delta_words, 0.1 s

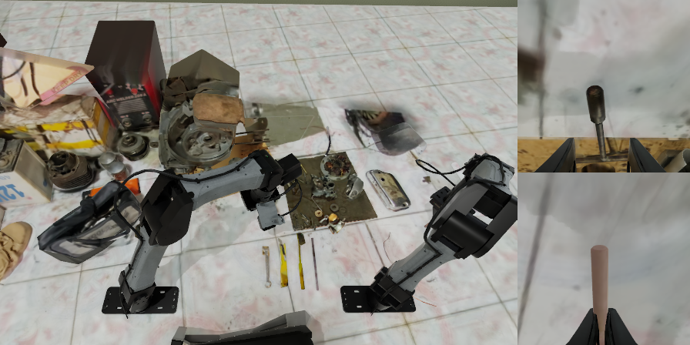R 555 810 397, -3 100 -4, 52 -2 -85, 8. L 3 800 444, -13 96 23, -91 -3 -42, 32. Camera 881, 1 82 57, 100 -1 0

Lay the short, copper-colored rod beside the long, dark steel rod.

R left 79 up 3 away 22 tipaway 1 ccw 11 tipleft 1 close 8 L left 10 away 32 tipaway 3 ccw 3 open 2
